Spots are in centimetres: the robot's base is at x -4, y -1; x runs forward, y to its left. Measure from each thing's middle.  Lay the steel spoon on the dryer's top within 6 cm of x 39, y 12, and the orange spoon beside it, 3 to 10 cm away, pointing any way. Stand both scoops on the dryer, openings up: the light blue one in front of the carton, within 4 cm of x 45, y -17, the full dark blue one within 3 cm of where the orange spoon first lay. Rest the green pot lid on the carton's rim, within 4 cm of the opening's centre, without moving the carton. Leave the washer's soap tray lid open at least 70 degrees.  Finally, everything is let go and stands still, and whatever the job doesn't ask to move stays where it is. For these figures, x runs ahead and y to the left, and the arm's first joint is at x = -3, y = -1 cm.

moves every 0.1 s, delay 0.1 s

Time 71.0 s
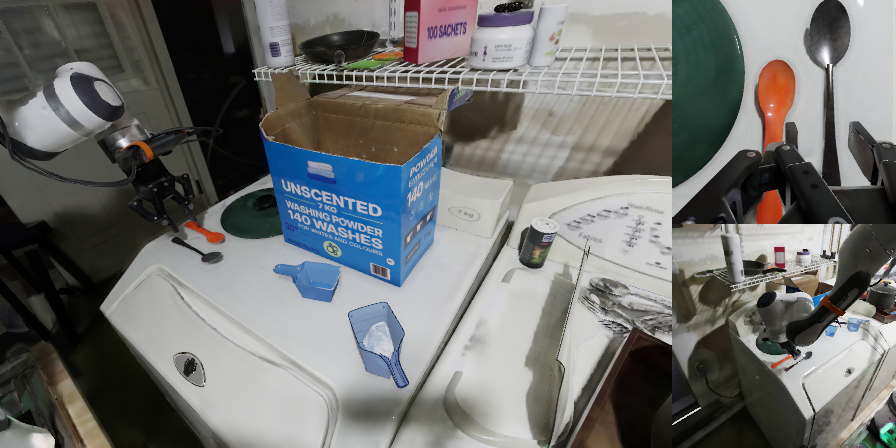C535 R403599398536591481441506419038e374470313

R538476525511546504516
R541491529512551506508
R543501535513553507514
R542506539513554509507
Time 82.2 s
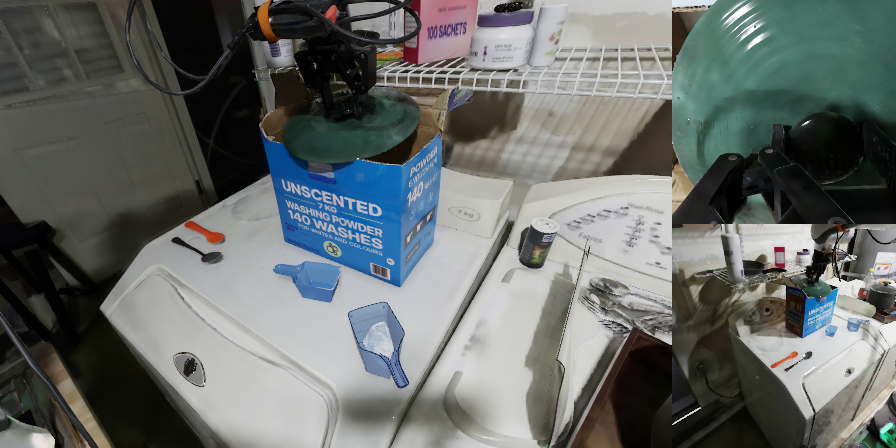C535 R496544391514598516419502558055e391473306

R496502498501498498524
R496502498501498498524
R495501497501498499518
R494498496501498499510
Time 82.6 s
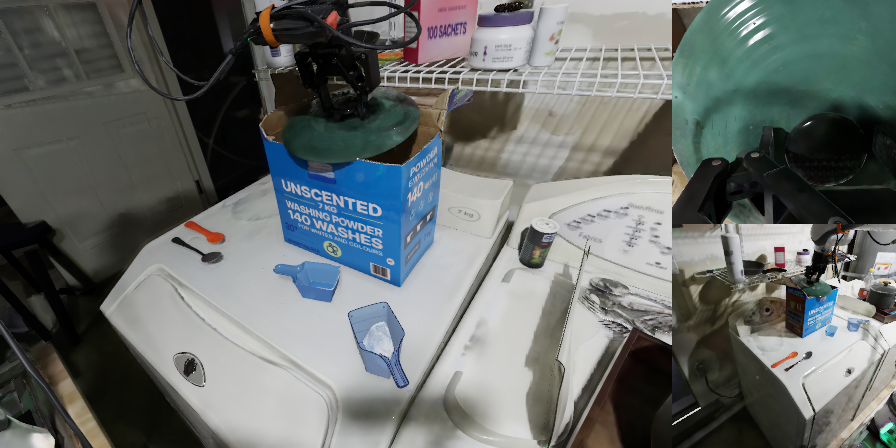C535 R496545392515597517419502558074e391473306

R494495495
R494493495
R494494496
R496495497
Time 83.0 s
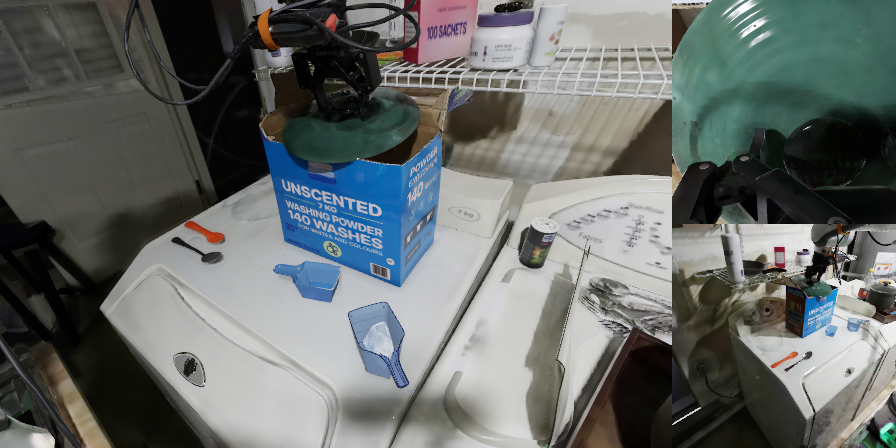C535 R496545391516597517418503557079e390472306

R497499498
hold
R500502501
R501501502
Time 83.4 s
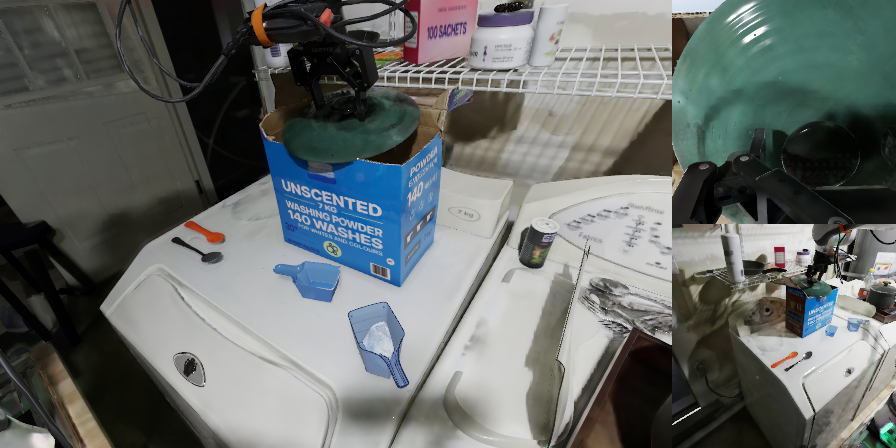C535 R495544390516597518418503557079e389471305

R500489500
R498477498
R493460490
R487446482
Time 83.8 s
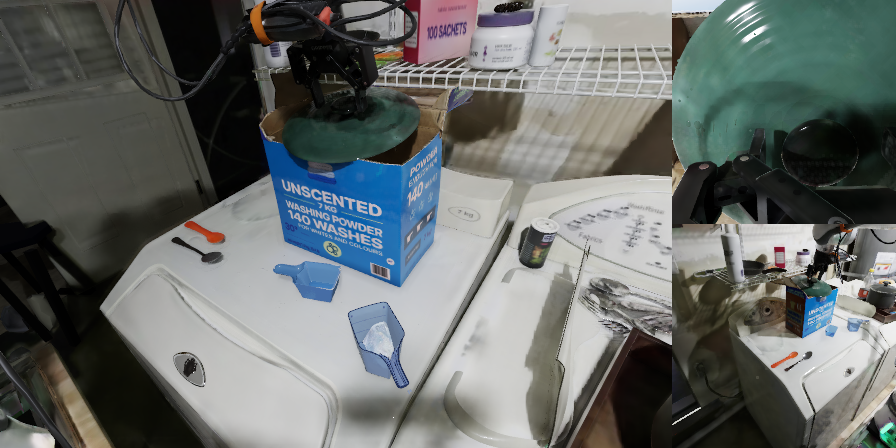C535 R494542390516597519418503557079e387471304

R482448476
R480455473
R485473480
R491488487
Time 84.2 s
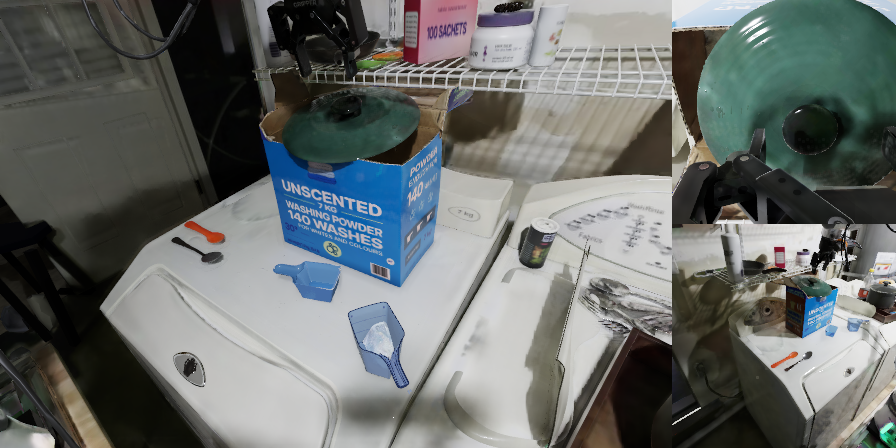C535 R490528385517597519418503557079e382469301

R495499492498500502500
R498503494498500503500
R499503495498500503500
R500501497
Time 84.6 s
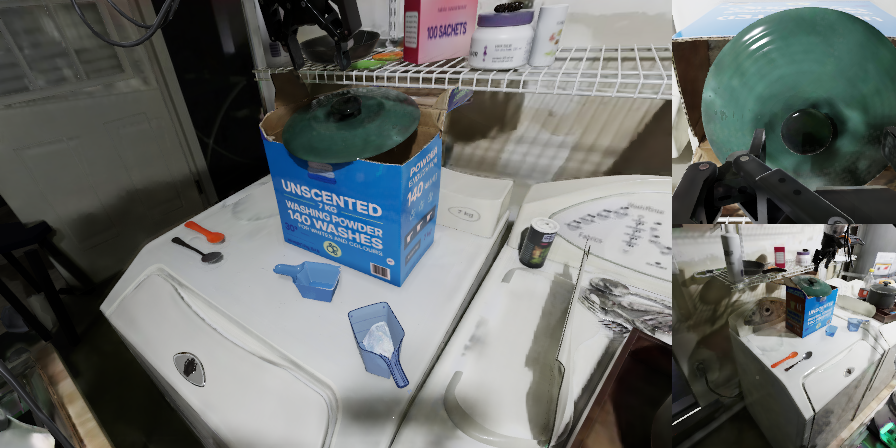C535 R488526383516597519418503557079e379468300

hold
R501498502
R501498504
R502497504
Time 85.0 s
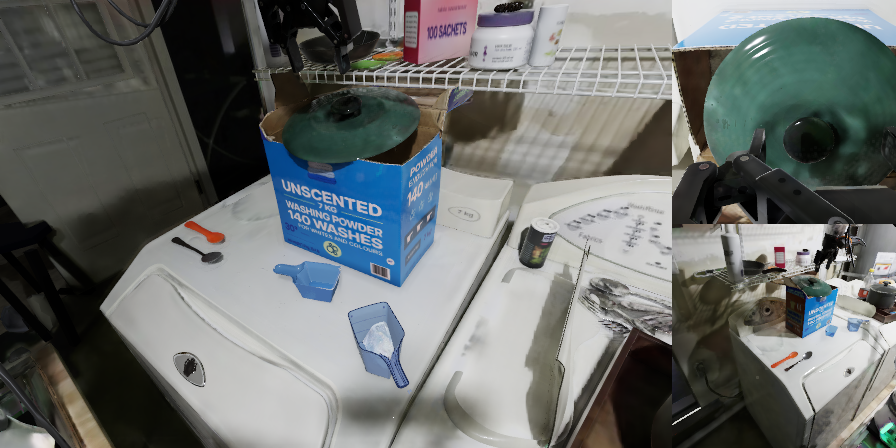C535 R488527381515597518418502557079e380468300

R502498503
R503499502
R502500501
hold
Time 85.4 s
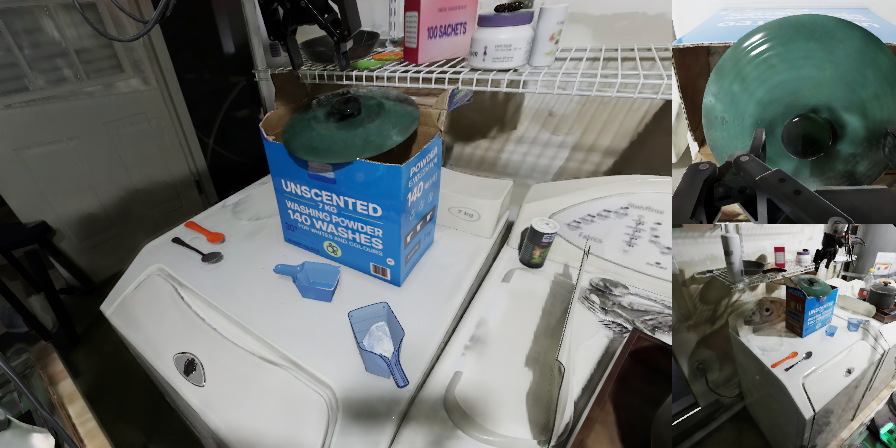C535 R488526382515597518417502556079e380468300

hold
hold
hold
hold
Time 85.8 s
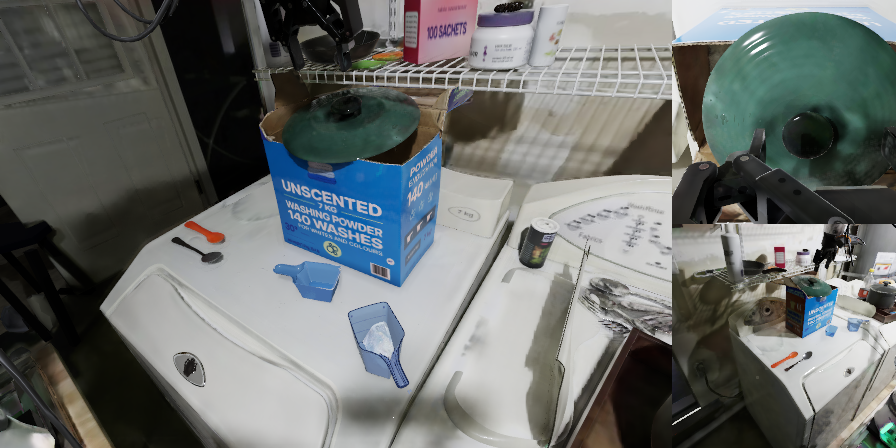C535 R489526382514597518417502556079e381469300

hold
hold
hold
hold
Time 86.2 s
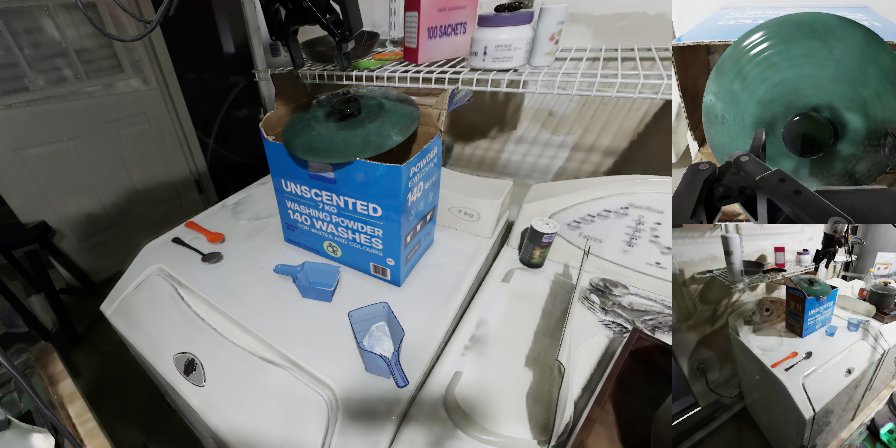C535 R489526382514597518417502556079e381469300

hold
hold
hold
hold
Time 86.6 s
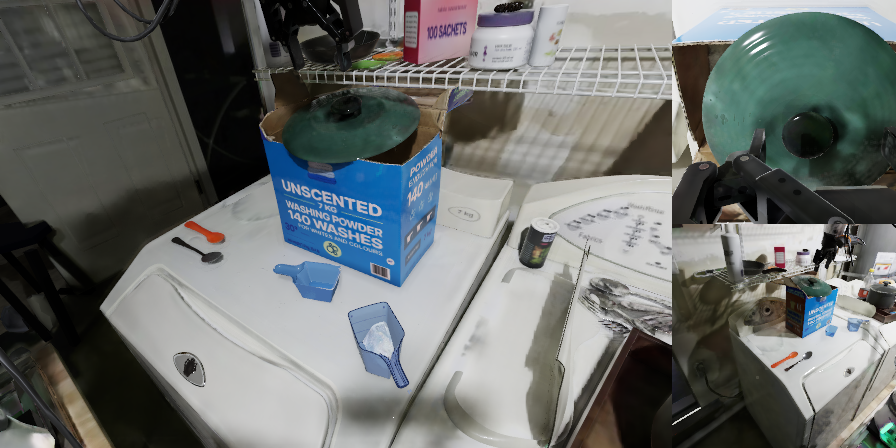C535 R489526382514597518417502556079e381469300

hold
hold
hold
hold
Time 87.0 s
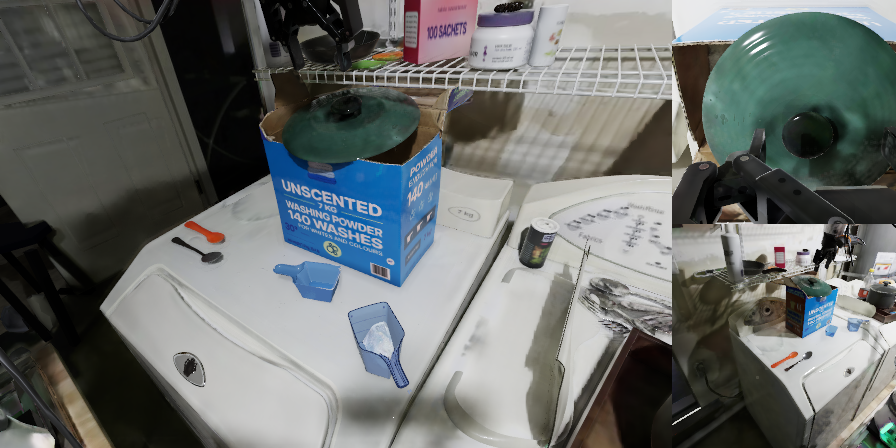C535 R489526382514597518417502556079e381469300

done
